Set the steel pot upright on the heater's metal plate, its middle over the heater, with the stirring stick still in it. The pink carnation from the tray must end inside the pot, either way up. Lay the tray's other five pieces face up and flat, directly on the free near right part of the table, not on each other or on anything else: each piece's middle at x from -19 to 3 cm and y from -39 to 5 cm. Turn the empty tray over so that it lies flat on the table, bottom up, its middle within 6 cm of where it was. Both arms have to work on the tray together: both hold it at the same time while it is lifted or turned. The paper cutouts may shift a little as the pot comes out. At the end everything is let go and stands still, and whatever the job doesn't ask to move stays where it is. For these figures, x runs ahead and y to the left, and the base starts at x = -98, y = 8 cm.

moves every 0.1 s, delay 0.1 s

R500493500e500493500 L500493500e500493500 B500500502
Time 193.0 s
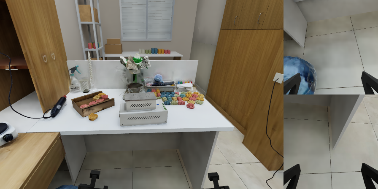C524 R590686365511561578599484499089e579657214 L440684368491559580599517499089e449657216 E500524

R499488499e500486499 L500481502e500486501
R499482498e500480499 L500475502e499480501
R499479499e500477499 L500473502e499477501
R499479499e500477499 L500473502e499477501
R499479499e500477499 L499473502e500477501
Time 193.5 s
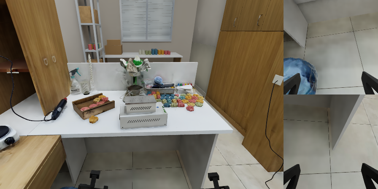C525 R593688368510561578599484500089e583659217 L444685369490559580599517500089e454659217 E500524

R499478499e500477499 L499473502e500477501
R499478499e499477499 L500473502e499477501
R499478499e499477499 L500472502e499477501
R499479499e500477499 L499472502e499477501
R499479499e500477499 L499473502e500477501
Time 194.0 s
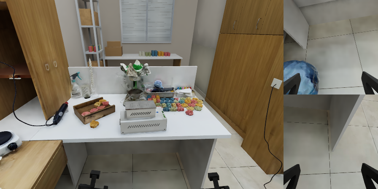C525 R588687361511561578599484499089e577658210 L439685363491559580599517499089e447658211 E500524

R500478499e500477499 L500473502e500476501
R499478499e500477499 L500472502e499476501
R499478499e500477499 L500472502e499476501
R499478499e500477499 L500472502e499477501
R500478499e500477499 L500473502e500477501
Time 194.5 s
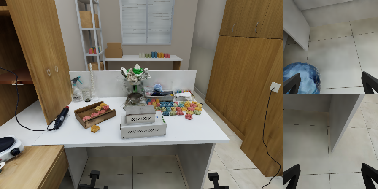C524 R590683365511561578599484499089e579655214 L441681367491559580599517499089e450655215 E500524

R499479499e500477499 L499473502e500477501
R499478499e499477499 L499472502e499477501
R499478499e500477499 L500472502e499477501
R499479499e500477499 L500473502e499477501
R499478499e500476499 L500473502e500476501
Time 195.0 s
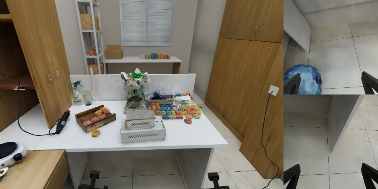C524 R591687363511561578599484498089e578659212 L441685367491559580599517498089e449659214 E500524

R499478499e499476499 L499472502e500476501
R499478499e500477499 L500472502e499477501
R499478499e500477499 L500472502e499477501
R500479499e500477499 L499473502e499477501
R500479499e500477499 L499473502e500477501
